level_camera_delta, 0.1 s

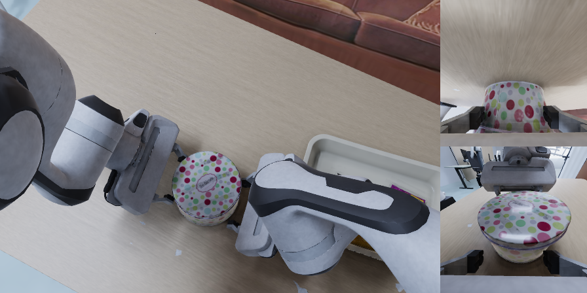R 40 829 264, -69 70 21, 30 0 96, 78. L -91 825 317, 78 58 -25, 29 2 96, 78. Camera 873, 0 90 43, 100 0 0

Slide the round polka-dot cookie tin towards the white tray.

R494498502500501500500 L500501491504504503500
